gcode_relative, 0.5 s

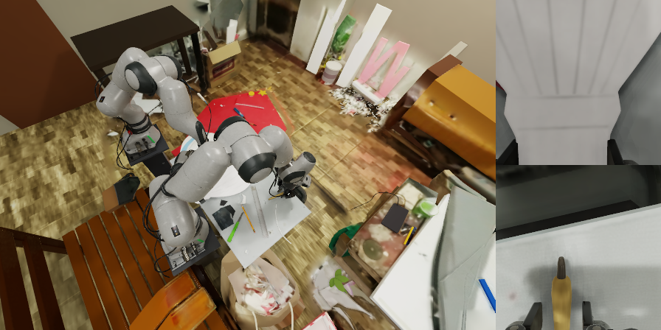R 507 -378 18, -27 3 -96, -12 -99 0, 36. L 98 -137 14, 8 2 -100, 8 -100 -1, 69. Camera 103 -657 1131, 27 42 -86, 85 -53 0

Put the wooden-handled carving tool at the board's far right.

T1 G91 G1 X0.1 Y-0.1 Z1.0 A0.1 B0.0 C0.0 S35.8
T2 G91 G1 X-0.4 Y-0.1 Z-1.2 A-0.2 B0.3 C0.0 S88.8
